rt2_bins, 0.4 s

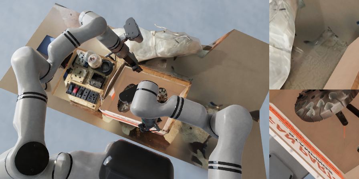R 209 -28 183, -10 -17 -98, 75 -66 3, 24. L 436 108 185, 7 -48 -88, -78 -58 25, 19. Camera 124 11 973, 26 10 -96, 35 -94 0

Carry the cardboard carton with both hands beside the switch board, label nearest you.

0 128 128 118 128 128 128 255 128 128 119 127 129 128 255
